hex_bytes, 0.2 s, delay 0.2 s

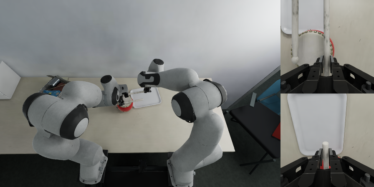R 62 1006 634, -20 98 -4, 20 0 -98, 13. L -117 1011 526, 21 98 5, 22 0 -98, 13. Camera 1170, 2 86 51, 100 -2 0

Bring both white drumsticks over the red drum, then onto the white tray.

8007E68048068057ECFFF7FA7DE7F2800800800FFF
